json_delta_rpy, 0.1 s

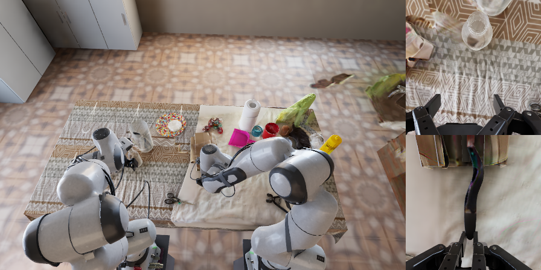R 329 -15 28, -15 -2 -99, 11 -99 1, 15. L 358 423 147, 0 0 -100, 13 -99 0, 88. Camera -101 3 1229, 54 2 -84, 5 -100 1

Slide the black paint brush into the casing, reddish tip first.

{"right": {"position": {"x": 13.3, "y": 1.9, "z": -0.1}, "grip": 0.00}}
